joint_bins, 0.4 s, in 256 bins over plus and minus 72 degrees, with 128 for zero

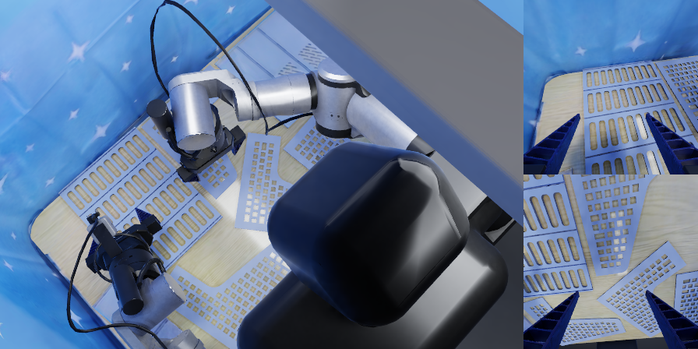R joints -69 -23 51 -75 -61 96 -26, 385 -47 117, 0 0 -100, -11 -99 0, 99. L joints 3 8 -1 -118 14 54 96, 441 203 111, 79 -15 -59, -17 -98 2, 103. Camera 89 97 1156, 19 -19 -96, -70 -71 0

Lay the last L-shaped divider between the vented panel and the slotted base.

123 125 130 125 121 129 131 243 128 128 128 128 128 128 128 255
